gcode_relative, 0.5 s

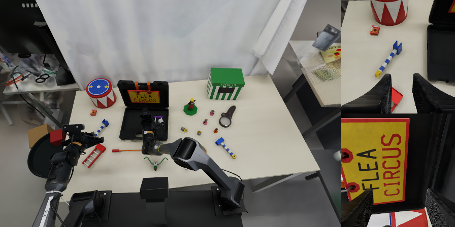R 426 77 121, 98 12 -14, -14 -1 -99, 59. L 259 315 224, 74 4 -67, 5 -100 0, 25. Camera -112 -33 950, 54 -3 -84, -5 -100 0

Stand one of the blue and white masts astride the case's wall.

T1 G91 G1 X0.3 Y-0.4 Z0.0 A0.0 B0.0 C0.0 S60.5
T2 G91 G1 X0.0 Y0.0 Z0.0 A0.0 B0.0 C0.0 S25.3
